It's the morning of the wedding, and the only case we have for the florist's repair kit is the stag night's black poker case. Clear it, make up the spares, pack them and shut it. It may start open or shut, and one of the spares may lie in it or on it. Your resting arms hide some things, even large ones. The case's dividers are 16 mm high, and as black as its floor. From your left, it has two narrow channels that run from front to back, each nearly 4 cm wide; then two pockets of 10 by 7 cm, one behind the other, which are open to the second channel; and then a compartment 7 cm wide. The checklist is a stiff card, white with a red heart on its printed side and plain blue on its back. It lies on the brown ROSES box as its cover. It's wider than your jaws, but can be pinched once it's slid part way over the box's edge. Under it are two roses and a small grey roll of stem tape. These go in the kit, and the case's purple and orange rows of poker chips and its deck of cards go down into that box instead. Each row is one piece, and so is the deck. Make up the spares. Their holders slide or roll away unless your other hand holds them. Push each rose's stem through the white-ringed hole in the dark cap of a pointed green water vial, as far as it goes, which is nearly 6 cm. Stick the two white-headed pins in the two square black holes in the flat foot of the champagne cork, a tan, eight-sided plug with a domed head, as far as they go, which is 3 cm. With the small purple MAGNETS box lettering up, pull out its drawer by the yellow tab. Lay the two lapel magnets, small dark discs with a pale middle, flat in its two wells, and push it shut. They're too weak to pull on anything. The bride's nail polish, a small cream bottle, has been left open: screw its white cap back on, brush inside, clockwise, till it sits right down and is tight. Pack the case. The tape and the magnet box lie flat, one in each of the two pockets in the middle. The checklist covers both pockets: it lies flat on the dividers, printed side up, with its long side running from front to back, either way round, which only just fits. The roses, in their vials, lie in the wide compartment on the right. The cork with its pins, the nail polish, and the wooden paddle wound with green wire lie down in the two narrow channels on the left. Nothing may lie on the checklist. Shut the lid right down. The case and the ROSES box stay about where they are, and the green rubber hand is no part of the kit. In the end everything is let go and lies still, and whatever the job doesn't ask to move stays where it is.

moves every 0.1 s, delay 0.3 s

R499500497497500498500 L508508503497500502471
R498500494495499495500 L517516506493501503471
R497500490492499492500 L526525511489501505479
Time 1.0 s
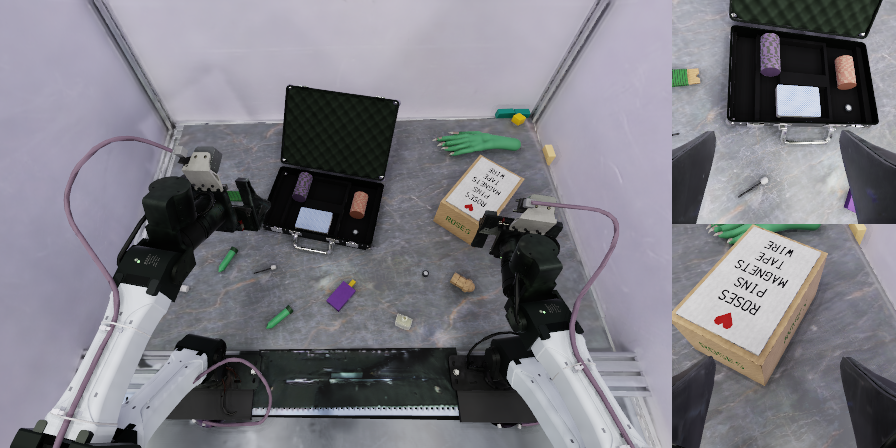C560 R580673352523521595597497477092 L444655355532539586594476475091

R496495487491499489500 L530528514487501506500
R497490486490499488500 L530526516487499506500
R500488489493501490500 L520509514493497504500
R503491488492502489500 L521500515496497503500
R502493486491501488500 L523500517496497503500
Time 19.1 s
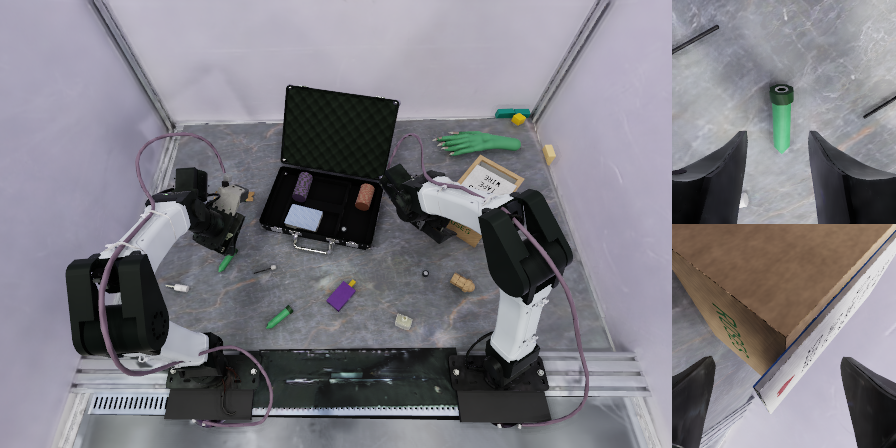C560 R566696369565563542542424550092 L420704353516594530589499455043

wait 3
R501502500 L500504499
R502504500 L499508497
R503509502 L499517496
R504513503 L498522497501500501500
R503517502 L498523502
R502519500 L498521506504500501500
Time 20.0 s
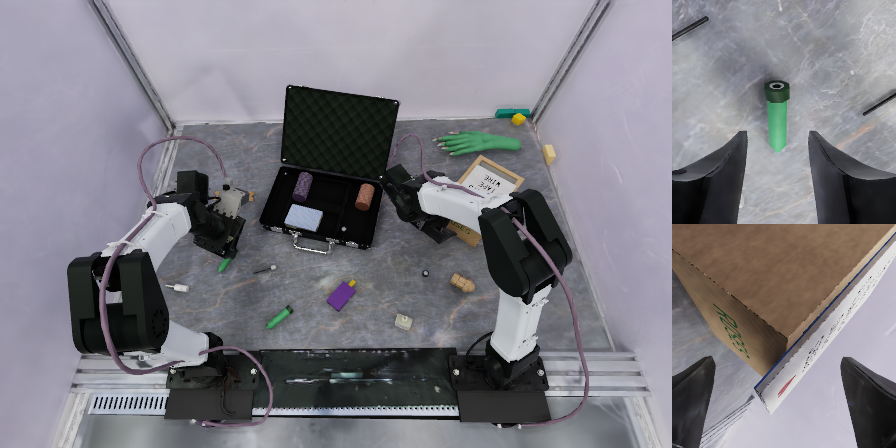C560 R566696369565563542542424550092 L420707350516595526590497456043

R501520497 L498514511505500501500
R501520496 L498509512505500501500
R500517495 L498504512505500501500
R500516495 L498504512505500501500
R500516494 L498504512505500501500
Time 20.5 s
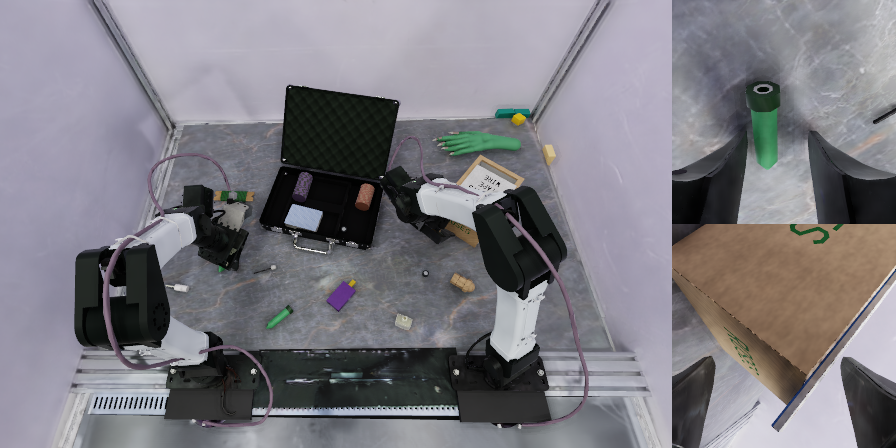C560 R567701370566563542542423548092 L420715347517596524590496456043

R500516494497499501500 L498504512505500501500
R498516492497499501500 L498504512505500501500
R496515490496499501500 L498504512505500501500
R495515488496499501500 L498504512505500501500
R494515486496499502500 L498504512505500501500
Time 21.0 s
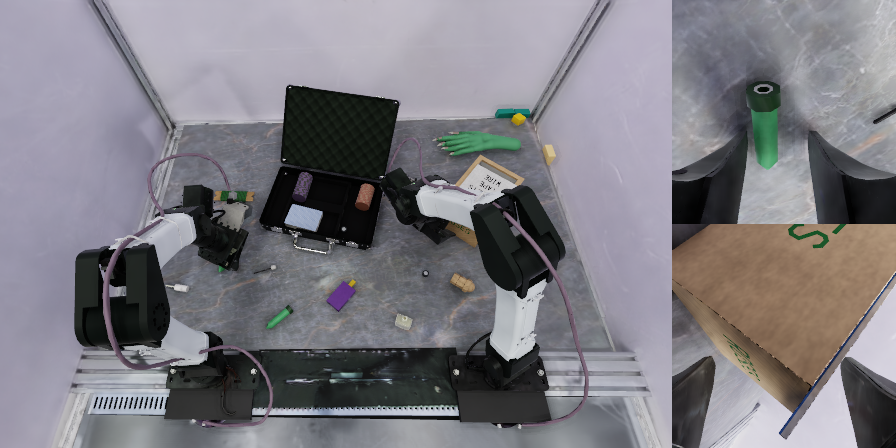C560 R567701371566561543541422546092 L420715347517596524590496456043

R492515483496499502500 L498504512505500501500
R492516483496499502500 L498504512505500501500
R492515482496499502500 L498504512505500501500
R492515482495500502500 L498504512505500501500
R493515483495500503500 L498504512505500501500
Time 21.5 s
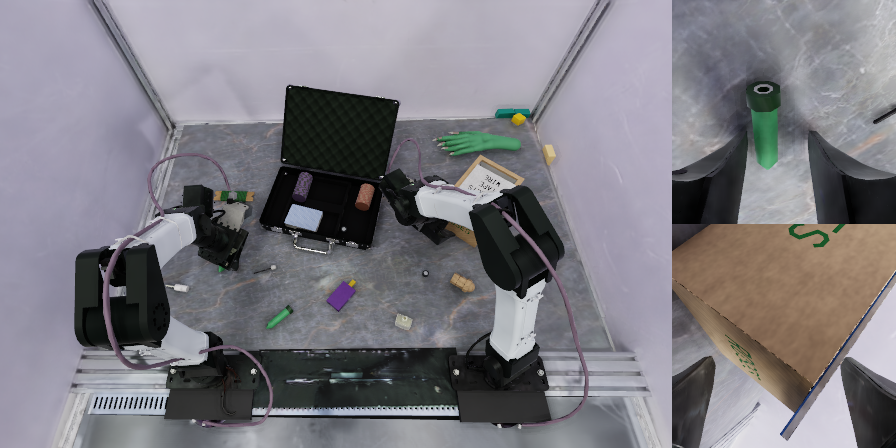C560 R566701370567560544541421546092 L420715347517596524590496456043

R494515485495500503500 L498504512505500501500
R495515487495500503500 L498504512505500501500
R496515487495500503500 L498504512505500501500
R496515487495499503500 L498504512505500501500
R496515488495499503500 L498504512505500501500
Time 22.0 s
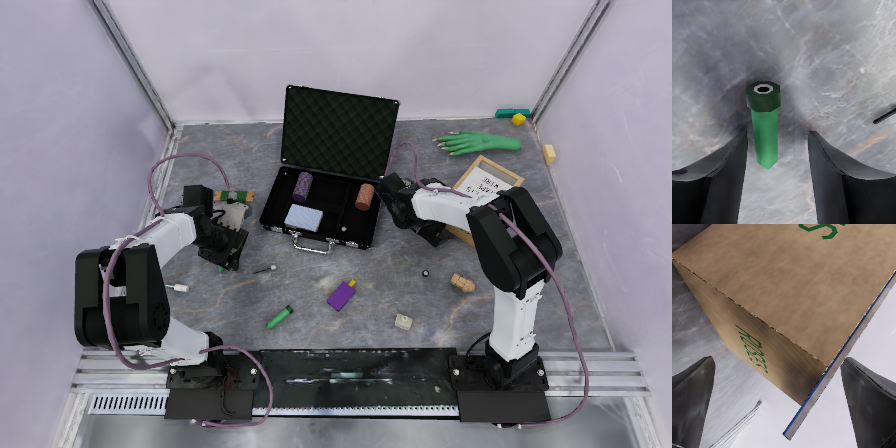C560 R565701369567559544540421545092 L420715347517596524590496456043

R496514488495499503500 L498504512505500501500
R497513490496500503500 L498504512505500501500
R497513491496500504500 L498504512505500501500
R497513491496500504500 L498504512505500501500
R497511491495500504500 L498492512505500501500
R498509492495500504500 L498480512505500501500
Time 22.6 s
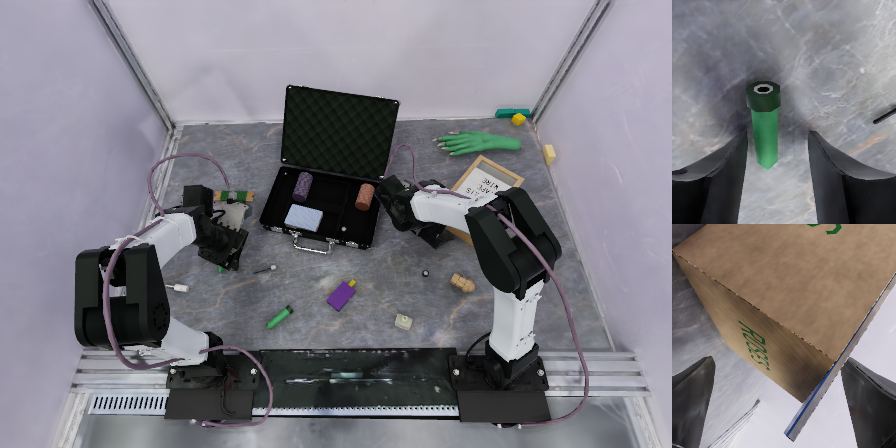C560 R565701368568558545539420546092 L420715347517596524590496456043

R499503494495500505500 L498469512505500501500
R499498496496500505500 L498458512505500501500
R499490497496500505500 L498460513506500501500
R500482497496500505500 L498470511505500501500
R498477497500501502500 L498482506503500501500
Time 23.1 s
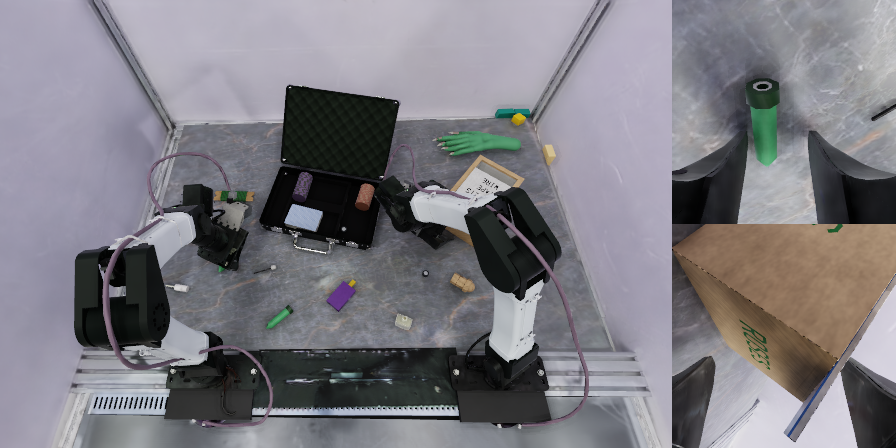C560 R565701368568558545538420546092 L420712347517596524590495456043

R496472498505501498500 L499488505
R493472498512502492500 L498487507503500501500
R490471500518502487500 L498487509504500501500
R490470502523502482500 L498488509504500501500
R493472504524503479500 L498491507504500501500
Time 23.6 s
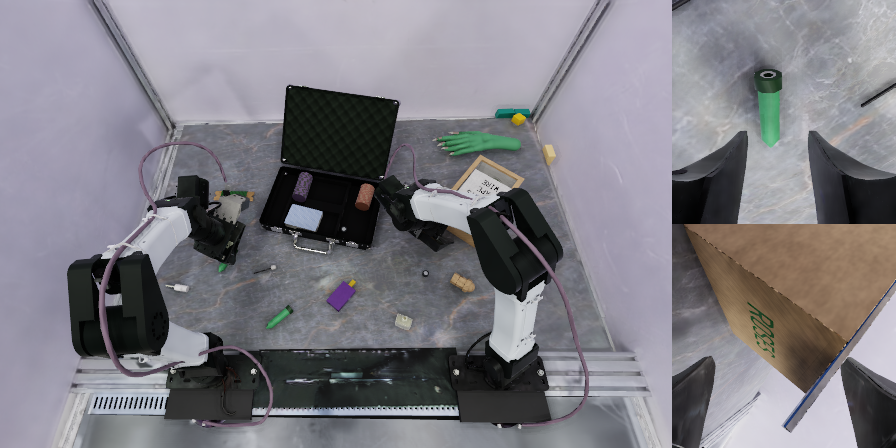C560 R564701364567562541541423549092 L420707348517595525590496456043

R498474505522503481500 L499494504
R499472506521502482500 L499497501
R499469507521501483500
R496469508521500482500
R496472508517499485500
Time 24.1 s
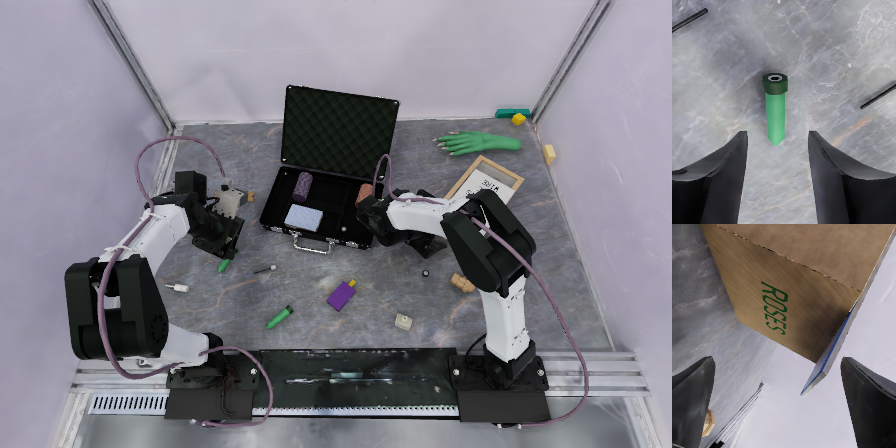C560 R560700361577544546530411535092 L420704350516595528590498456043

R497473507515498486500
R498472507514497487500
R497472510513496489500
R497475511510495491500
R498477511507494493500
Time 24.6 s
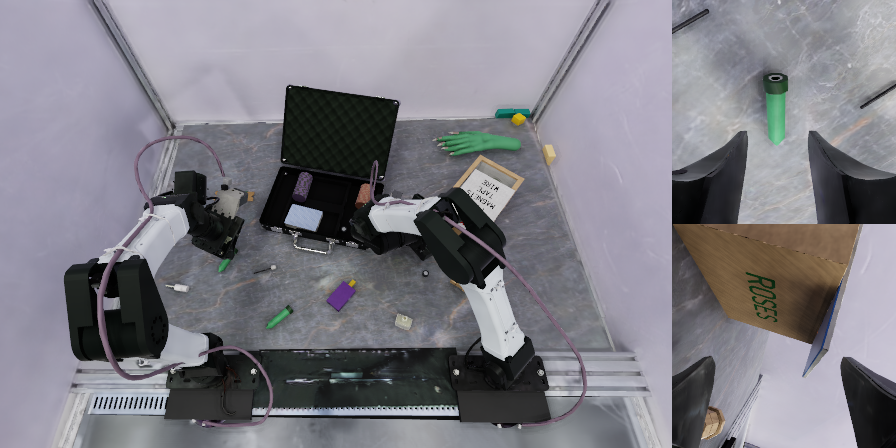C560 R558698360584528547520404521092 L420704350516595528590498456043

R498480511504493493500
R498481512503493493500
R498482512503493493500
R498484511503494494500
R497487510503495496500
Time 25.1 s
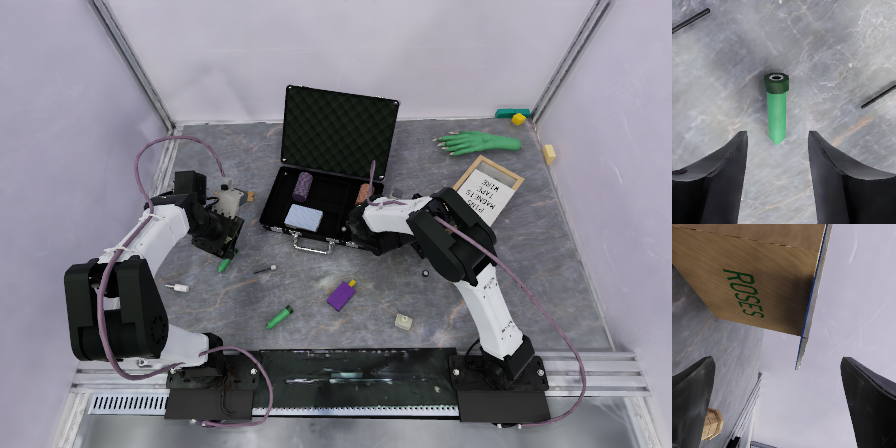C560 R558696360585522548517403515092 L419704350516595528590498456043

R497491508503497498500
R498495505
R499498502
hold
hold
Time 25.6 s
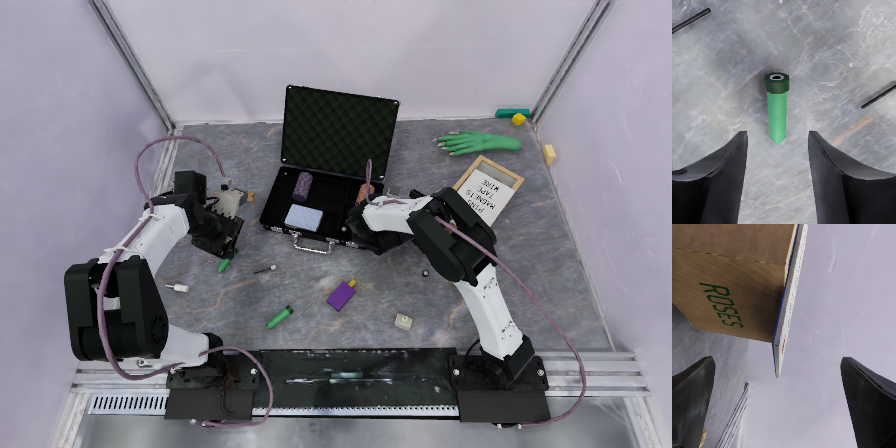C560 R558691363583517553511402513092 L419704350516595528590498456043

R500502499
R501502499
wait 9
R503500502499500500460 L500505501
R507498505499500500460 L500510501
R509494507499499500460 L500517501
R511489508499499500476 L500523499
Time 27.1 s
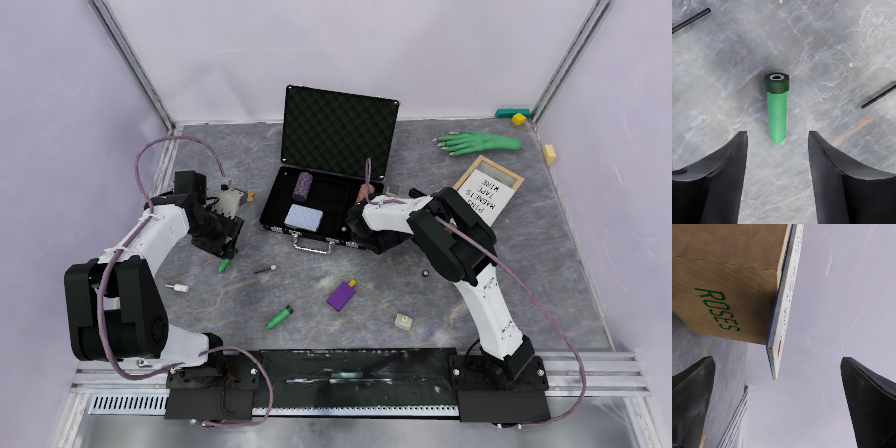C560 R557691363583516554511401512081 L419704350516595528590498456043

R511483508500499500481 L500528497
R507481508501498500492 L500525496
R504481505501498499481 L500522497
R503482503501498498482 L500519498
R503482502501498498487 L500520497
